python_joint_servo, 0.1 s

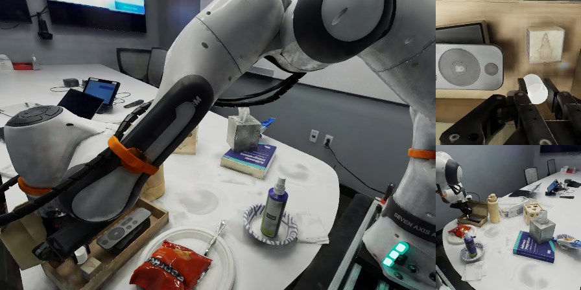R joints 36 55 16 -81 -27 137 47, 500 541 29, 10 0 -100, -28 96 -3, 25. Camera 71 564 489, 62 -65 -45, -70 -72 7
arm.servo_j([0.622, 0.965, 0.278, -1.409, -0.465, 2.393, 0.812])
arm.gripper.move(0.025)

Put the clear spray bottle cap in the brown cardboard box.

arm.servo_j([0.624, 0.968, 0.283, -1.416, -0.461, 2.422, 0.827])
arm.gripper.move(0.000)
